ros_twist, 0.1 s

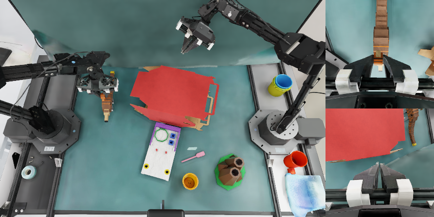R 264 -79 232, -26 48 -84, 33 86 39, 0. L 130 259 105, -2 1 -100, 2 -100 -1, 17. Camera -304 -1 906, 42 1 -91, 0 -100 -1

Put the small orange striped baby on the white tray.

right_twist: {linear: {x: 0.000, y: 0.000, z: 0.000}, angular: {x: 0.00, y: 0.00, z: 0.00}}
right_gripper: {position: 0.000}
left_twist: {linear: {x: -0.043, y: -0.024, z: 0.140}, angular: {x: -0.01, y: -0.02, z: -0.07}}
left_gripper: {position: 0.008}
